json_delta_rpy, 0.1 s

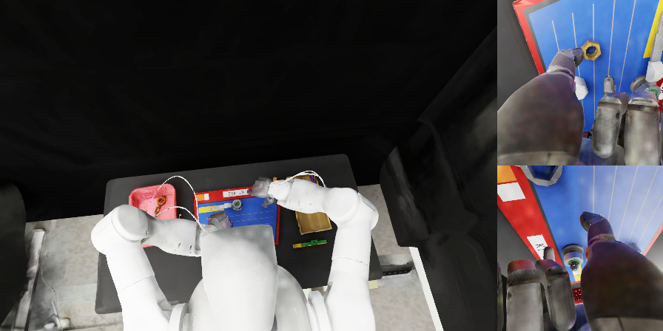R 475 -81 69, 5 -1 -100, -77 -64 -4, 57, tips -57 -61 199, -53 -130 199, -26 -77 96, -8 -80 90, 10 -87 79. L 357 102 67, 26 24 -93, 69 -72 1, 46, tips -51 69 196, -50 124 197, -25 79 99, -6 81 93, 14 87 83. Camera 62 -8 1295, 43 -3 -90, -9 -100 -1

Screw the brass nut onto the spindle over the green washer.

{"right": {"position": {"x": 1.7, "y": -19.7, "z": -0.3}, "rotation": {"roll": -2.2, "pitch": -1.3, "yaw": 5.5}, "grip": 0.62}, "left": {"grip": 0.46}}
